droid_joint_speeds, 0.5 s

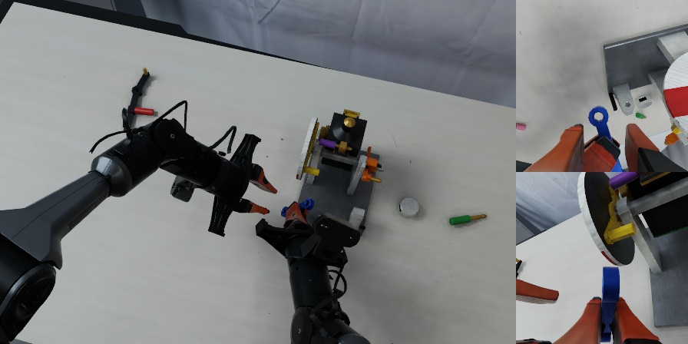R joints 50 106 -43 45 -39 12, 363 -23 127, 86 31 -41, 4 -84 -54, 7. L joints -11 110 -76 -51 51 -66, 369 35 135, 12 -65 -75, 96 -12 26, 29. Camera 68 -32 895, 41 10 -91, 25 -97 0

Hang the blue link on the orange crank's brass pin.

[-0.23, -0.11, 0.26, -0.03, 0.11, -0.27, 1.00, 0.06, -0.07, -0.01, 0.05, 0.09, -0.03, 0.70]
